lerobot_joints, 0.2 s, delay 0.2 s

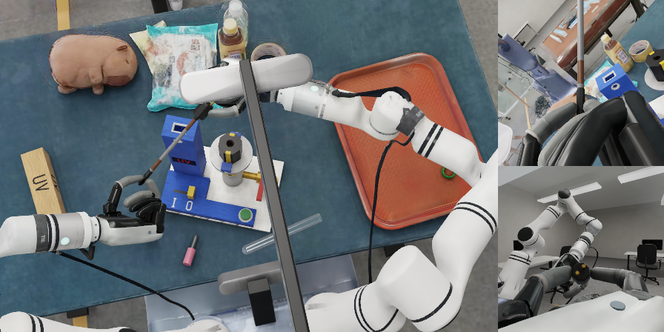R joints 39 -77 67 -97 -1 -17 -15, 378 24 465, -49 83 26, 86 51 0, 20, tips 2 97 121, -13 117 149, -14 79 83, -30 81 74, -49 81 77. L joints -69 -18 13 -108 152 70 75, 305 153 381, 90 -33 -29, -44 -65 -62, 7, tips 2 96 114, 26 107 140, 27 71 84, 38 79 72, 51 86 60. Camera -53 46 1417, 31 -7 -95, -22 -98 0
{"right_j1.pos": 38.8, "right_j2.pos": -76.9, "right_j3.pos": 66.6, "right_j4.pos": -96.5, "right_j5.pos": -1.2, "right_j6.pos": -16.5, "right_j7.pos": -15.1, "right_grip.pos": 19, "right_thumb_x.pos": 2.4, "right_thumb_y.pos": 97.3, "right_thumb_z.pos": 120.9, "right_index_x.pos": -12.5, "right_index_y.pos": 116.6, "right_index_z.pos": 149.3, "right_middle_x.pos": -14.4, "right_middle_y.pos": 78.7, "right_middle_z.pos": 82.9, "right_ring_x.pos": -30.3, "right_ring_y.pos": 81.0, "right_ring_z.pos": 74.0, "right_little_x.pos": -49.2, "right_little_y.pos": 80.7, "right_little_z.pos": 76.8, "left_j1.pos": -69.4, "left_j2.pos": -18.3, "left_j3.pos": 13.0, "left_j4.pos": -107.8, "left_j5.pos": 151.9, "left_j6.pos": 70.2, "left_j7.pos": 74.6, "left_grip.pos": 7, "left_thumb_x.pos": 1.7, "left_thumb_y.pos": 96.0, "left_thumb_z.pos": 114.1, "left_index_x.pos": 26.0, "left_index_y.pos": 106.8, "left_index_z.pos": 139.9, "left_middle_x.pos": 27.3, "left_middle_y.pos": 71.1, "left_middle_z.pos": 84.1, "left_ring_x.pos": 37.9, "left_ring_y.pos": 79.3, "left_ring_z.pos": 71.8, "left_little_x.pos": 51.2, "left_little_y.pos": 85.8, "left_little_z.pos": 59.6}

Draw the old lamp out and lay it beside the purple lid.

{"right_j1.pos": 38.8, "right_j2.pos": -76.9, "right_j3.pos": 66.6, "right_j4.pos": -96.5, "right_j5.pos": -1.2, "right_j6.pos": -16.5, "right_j7.pos": -15.1, "right_grip.pos": 44, "right_thumb_x.pos": 1.4, "right_thumb_y.pos": 93.7, "right_thumb_z.pos": 126.6, "right_index_x.pos": -12.5, "right_index_y.pos": 126.7, "right_index_z.pos": 151.9, "right_middle_x.pos": -14.4, "right_middle_y.pos": 78.6, "right_middle_z.pos": 82.9, "right_ring_x.pos": -30.3, "right_ring_y.pos": 81.0, "right_ring_z.pos": 74.0, "right_little_x.pos": -49.2, "right_little_y.pos": 80.7, "right_little_z.pos": 76.8, "left_j1.pos": -69.4, "left_j2.pos": -18.3, "left_j3.pos": 13.0, "left_j4.pos": -107.7, "left_j5.pos": 151.9, "left_j6.pos": 70.2, "left_j7.pos": 74.6, "left_grip.pos": 0, "left_thumb_x.pos": 1.9, "left_thumb_y.pos": 95.7, "left_thumb_z.pos": 114.9, "left_index_x.pos": 26.0, "left_index_y.pos": 107.6, "left_index_z.pos": 140.3, "left_middle_x.pos": 27.3, "left_middle_y.pos": 71.1, "left_middle_z.pos": 84.1, "left_ring_x.pos": 37.9, "left_ring_y.pos": 79.3, "left_ring_z.pos": 71.8, "left_little_x.pos": 51.2, "left_little_y.pos": 85.8, "left_little_z.pos": 59.6}
